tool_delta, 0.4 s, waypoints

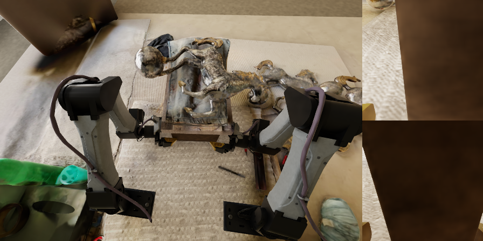R 115 613 213, -95 14 29, 30 5 95, 70. L -64 632 240, 97 22 7, 9 -5 -100, 71. Camera 696, -4 90 42, 100 5 0

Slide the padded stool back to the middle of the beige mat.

R506508470491501498521 L505509478507501500520
